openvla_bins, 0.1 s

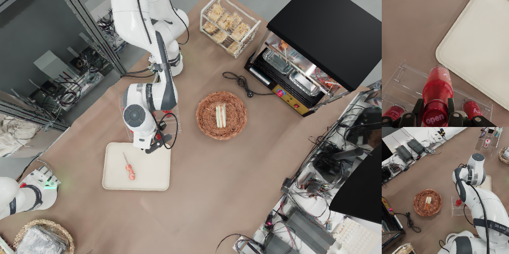R -169 34 973, 4 21 98, -83 55 -9, 28. Camera 1214, 0 -21 -98

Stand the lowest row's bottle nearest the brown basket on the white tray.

123 139 128 128 128 128 1
